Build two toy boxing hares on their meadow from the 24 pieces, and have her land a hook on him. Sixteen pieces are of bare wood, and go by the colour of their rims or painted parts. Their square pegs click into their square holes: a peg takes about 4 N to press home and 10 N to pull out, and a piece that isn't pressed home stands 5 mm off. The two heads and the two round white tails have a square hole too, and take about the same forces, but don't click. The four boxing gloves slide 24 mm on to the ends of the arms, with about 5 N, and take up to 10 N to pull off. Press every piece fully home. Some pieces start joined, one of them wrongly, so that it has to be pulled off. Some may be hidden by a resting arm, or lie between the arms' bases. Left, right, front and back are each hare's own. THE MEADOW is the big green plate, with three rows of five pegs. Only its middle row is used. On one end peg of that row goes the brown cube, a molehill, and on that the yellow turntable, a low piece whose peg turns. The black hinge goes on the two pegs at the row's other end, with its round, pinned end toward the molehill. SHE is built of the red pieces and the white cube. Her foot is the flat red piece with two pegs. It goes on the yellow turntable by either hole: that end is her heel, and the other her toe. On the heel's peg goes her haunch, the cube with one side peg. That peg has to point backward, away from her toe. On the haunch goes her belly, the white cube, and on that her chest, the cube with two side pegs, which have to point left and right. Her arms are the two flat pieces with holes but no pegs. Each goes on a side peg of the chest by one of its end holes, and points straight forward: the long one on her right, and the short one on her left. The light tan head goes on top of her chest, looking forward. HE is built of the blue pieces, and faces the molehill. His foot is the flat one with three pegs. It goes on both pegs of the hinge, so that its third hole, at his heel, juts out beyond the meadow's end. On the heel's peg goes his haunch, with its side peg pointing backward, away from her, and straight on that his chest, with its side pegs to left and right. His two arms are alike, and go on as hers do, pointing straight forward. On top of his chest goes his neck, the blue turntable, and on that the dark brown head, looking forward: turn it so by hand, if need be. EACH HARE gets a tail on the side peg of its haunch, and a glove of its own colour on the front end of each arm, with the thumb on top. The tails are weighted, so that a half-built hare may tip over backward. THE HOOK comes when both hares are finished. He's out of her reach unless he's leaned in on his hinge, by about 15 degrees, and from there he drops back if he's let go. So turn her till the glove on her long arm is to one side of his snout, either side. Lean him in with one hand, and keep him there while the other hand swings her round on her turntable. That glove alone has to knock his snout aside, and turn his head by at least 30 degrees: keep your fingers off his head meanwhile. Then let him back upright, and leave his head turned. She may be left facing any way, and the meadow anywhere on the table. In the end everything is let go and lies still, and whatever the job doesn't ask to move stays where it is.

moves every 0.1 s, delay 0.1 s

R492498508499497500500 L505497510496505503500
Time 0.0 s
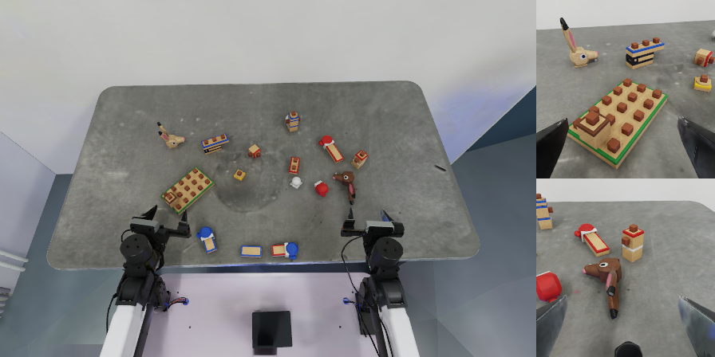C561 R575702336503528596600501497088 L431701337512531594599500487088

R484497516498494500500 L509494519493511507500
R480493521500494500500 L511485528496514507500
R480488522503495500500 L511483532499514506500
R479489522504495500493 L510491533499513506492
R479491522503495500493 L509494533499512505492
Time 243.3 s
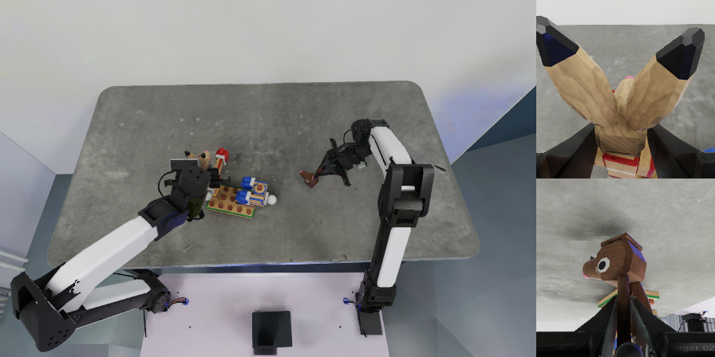C561 R543709370431572490518503402009 L458675359499551586600499501036

R500508501
R501507501
R500507501
R500506501
R500505501
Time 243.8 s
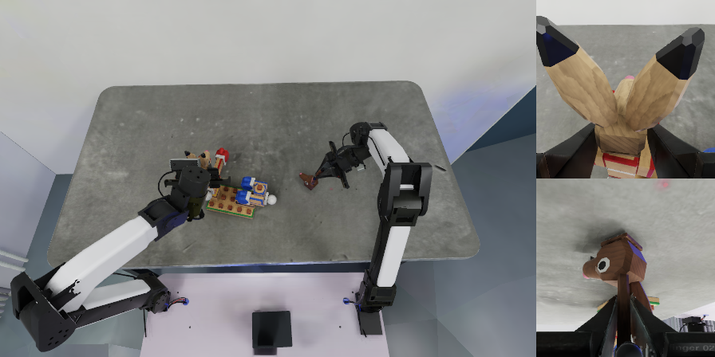C561 R543712370431572490518503402009 L458675359499551586600499501036

R501503501
hold
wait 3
L500503500501505500490
L501506501501510501490
L502506501501510501490
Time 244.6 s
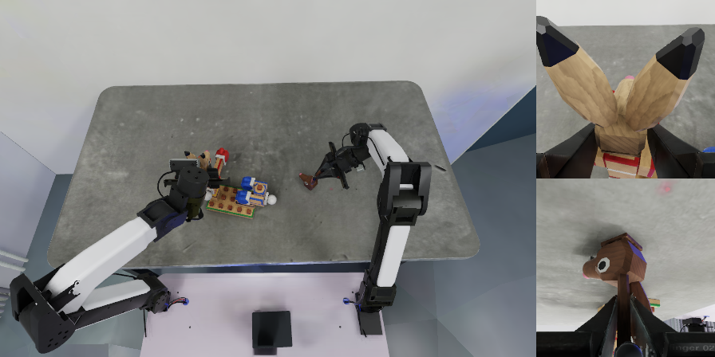C561 R543713370431572490518503402009 L457676359502550586600499498036

L503503500501506500490
L503501500
L502501500
L501502499
L501502499
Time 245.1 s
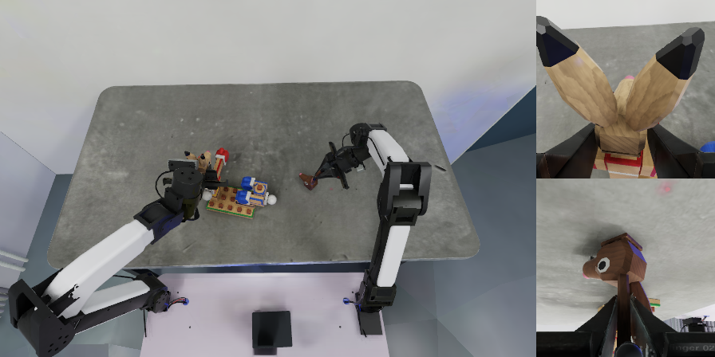C561 R543713370431572490517503402009 L457676359507549587600500493036

hold
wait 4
L500501500
L500502500
L500503500
L500504500
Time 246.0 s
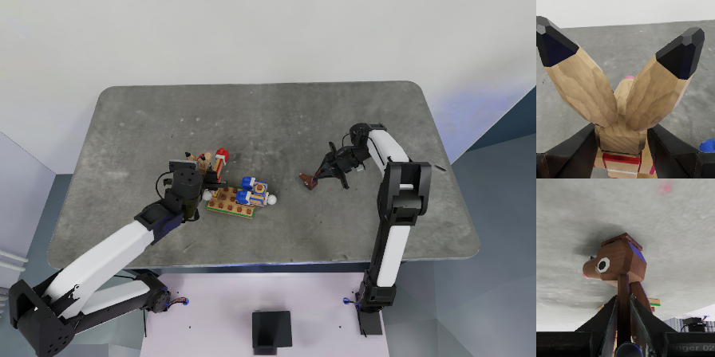C561 R543713370431572490517503402009 L458677359507550587600499492036

L500504500
L500504500
L500504501
L500504500
L500503500
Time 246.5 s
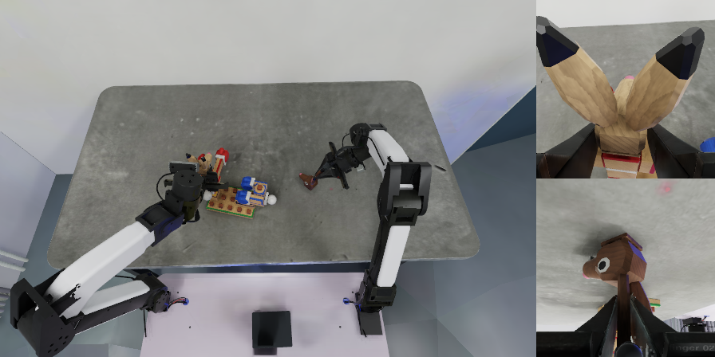C561 R543713370431572490517503402009 L458679359508549587600499492036

hold
L500502500
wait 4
L499513498498500502490
L498523496496500503490
L498524495495501504490
L498523494494501504490
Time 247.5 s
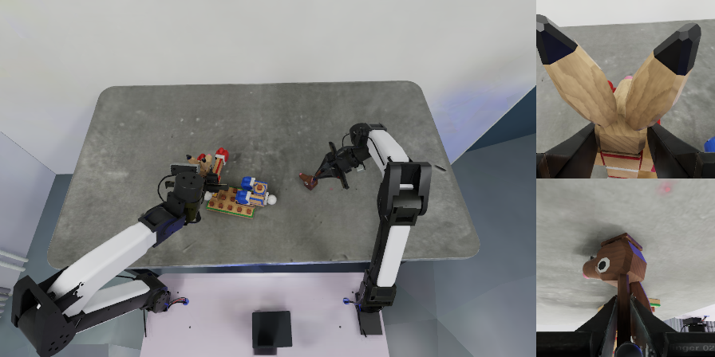C561 R543713370431572490517503402009 L458681359507548588600500493036

L499524493492502504490
L499524493492502503490
L499524492492502503490
L501509494494502501490
L503495497497502500490
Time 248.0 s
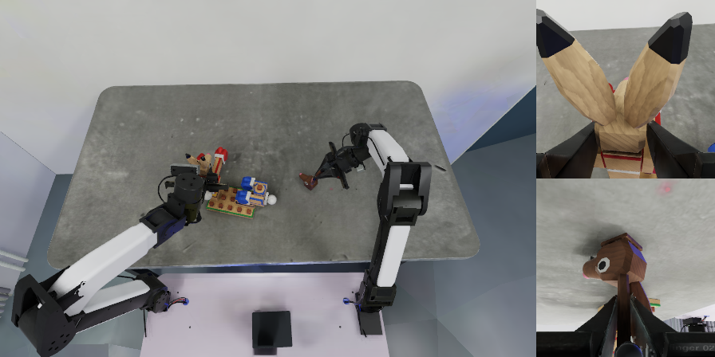C561 R543713370431572490517503402009 L457681360506546588600500494036

L502498497497502500490
L501500498
hold
hold
R500499499500500500523 L500500499499500500521
R500499499499500500523 L500500500500500500521
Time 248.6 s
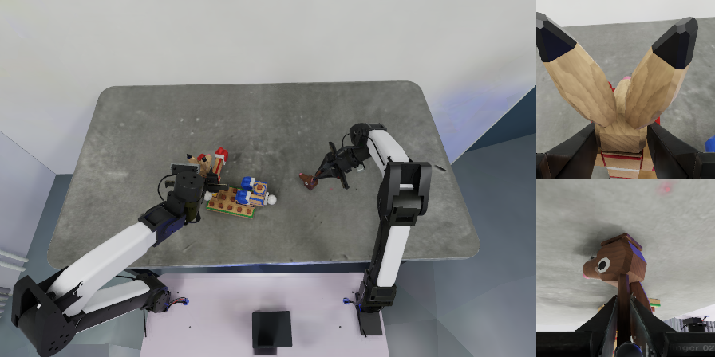C561 R543714370432572490517503402012 L458681359507549587600501492037

R499498499499500501517 L499500500500500500517
R496496499
R504493501 L499496494
R513491502 L499494488
R525489503 L499493486
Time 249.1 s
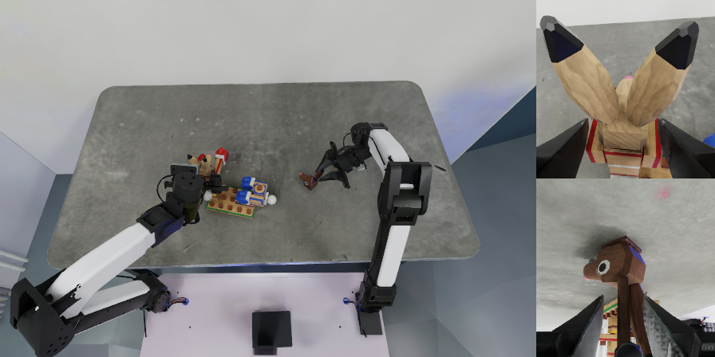C561 R545713370432572490517502402031 L458679358507549587600500491055

R532487503501499500500 L498495487
R535486502 L497494488
R523490499 L498495492
R512495491506494498500 L498496494
R505497485513489497500 L498497493
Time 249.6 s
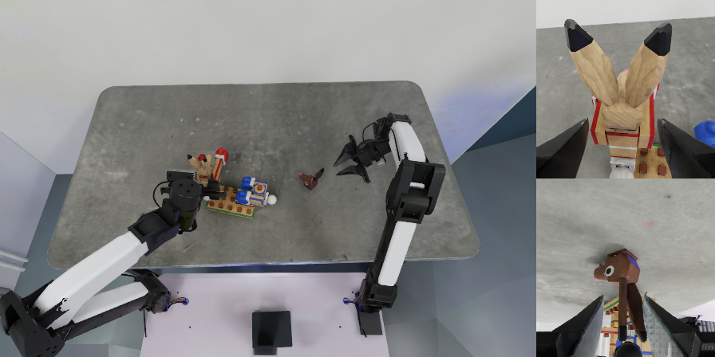C561 R558708372432573491518505402031 L457677352507549587600501491055

R504498484517487495500 L498495493
R503500484519487494500 L499495493
R501502484519486494507 L499497496
R499503485519486494506 L499499498
R499504487519486494506
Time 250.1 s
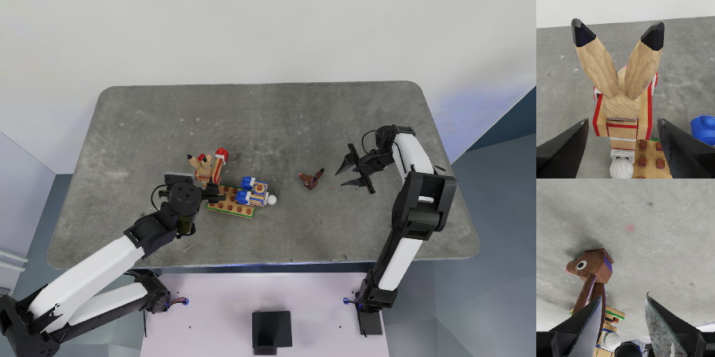C561 R559708363439579497537526411035 L457675349507549587600501491055

R499505488520486494500
R498505490520486494500
R498504492520486494500
R498504495520486494505
R498504498520486494505
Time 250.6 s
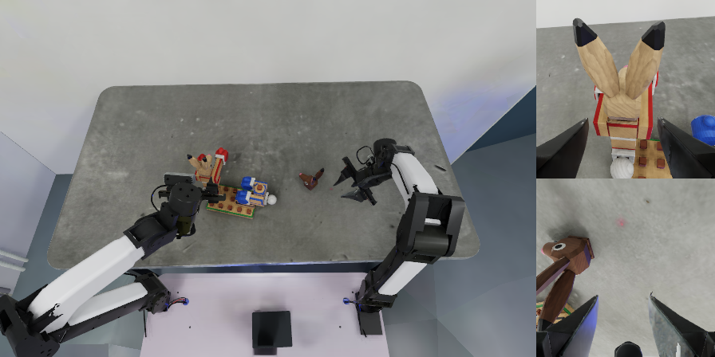C561 R558710355445583508557544430040 L457675349507549587600501492055

R497503500520486495500
R497502501520487495500
R497501502520487494500
R497500504520486494500
R497500504521486494505
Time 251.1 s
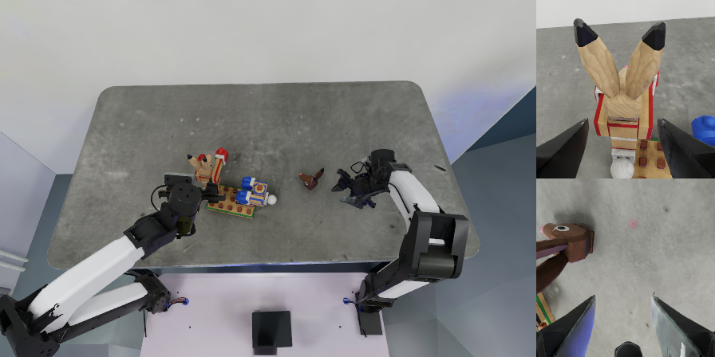C561 R557713353449584520572554457044 L457675349507549587600501492055

R496501503521486494506
R496500504521486494505
R496499505521486494500
R496499504521486494500
R496499504521486494500
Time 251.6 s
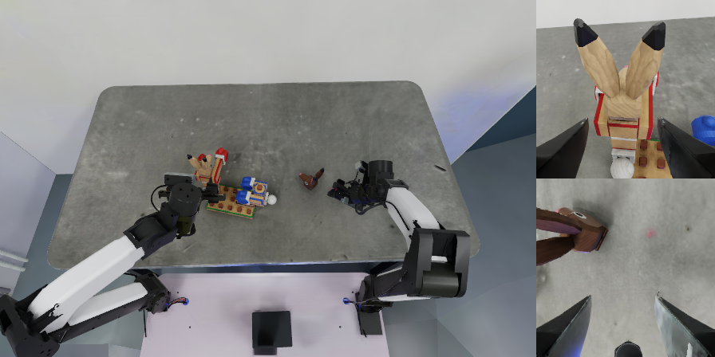C561 R555715352450580533582556489050 L457675349507549587600501492055

R496498505521486494500
R495498506521486495500
R494497507521486495505
R492497509522485495505
R491496511522485495500
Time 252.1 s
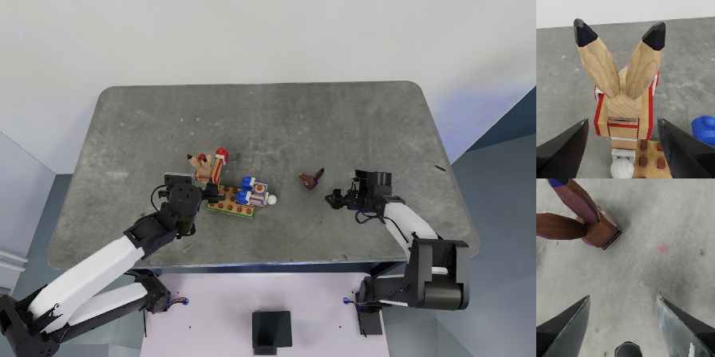C561 R554717351449574544586547520053 L457675349507549587600501492055

R491495513522485495500
R491495514521485495500
R490496515521485495500
R489496515520486495500
R489495515519487496500
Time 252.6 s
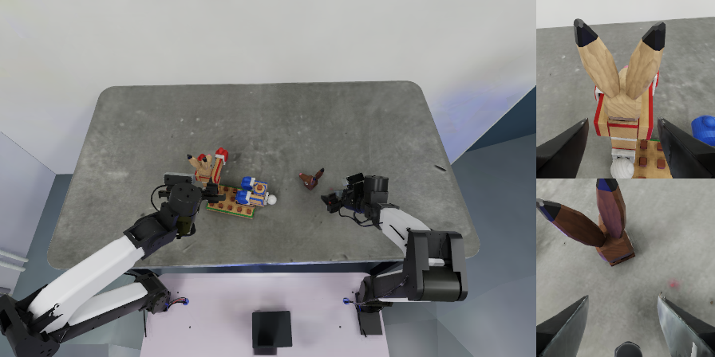C561 R551719356445565552582530548054 L457675349507549587600501492055

R490494513517489497500
R491494511516490497500
R493494507511493498500
R493494506510494499500
R493495506511493498500
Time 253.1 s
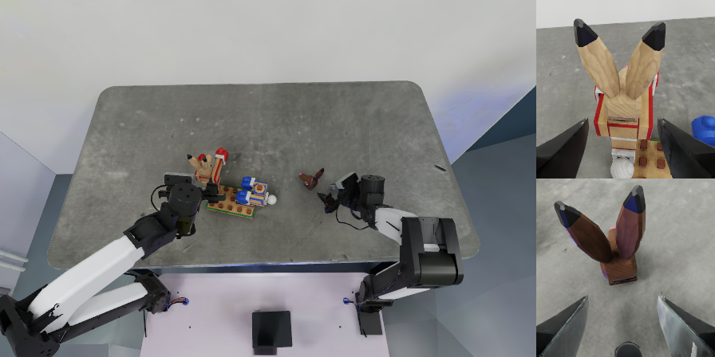C561 R548719360441558557576515563054 L457675349507549587600501492055

R493495506510493499500
R493495506511493498500
R492495506512492498500
R492494505511493498500
R494494503507495499500
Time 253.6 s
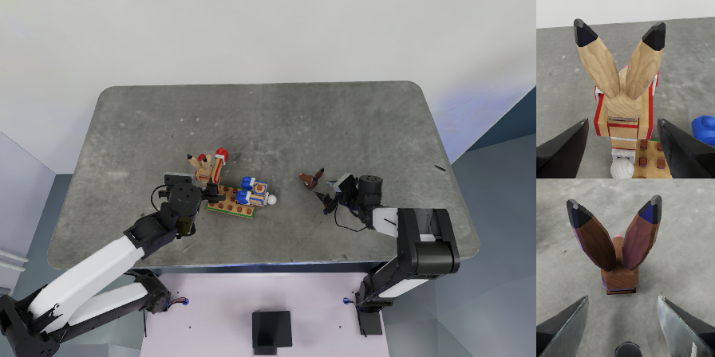C561 R547720362439554558572505570054 L457675349507549587600501492055

R496494501504497500500
R497495500503498501500
R497495500503498501500
R497495501503498501500
R497496501
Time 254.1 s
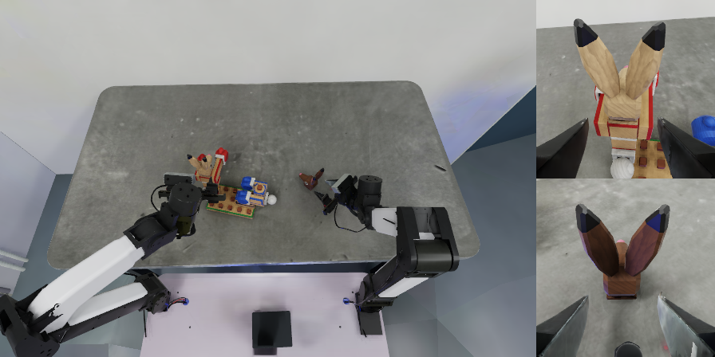C561 R546719363438552559569501572054 L457675349507549587600501492055

R498498500
hold
hold
hold
R494504506
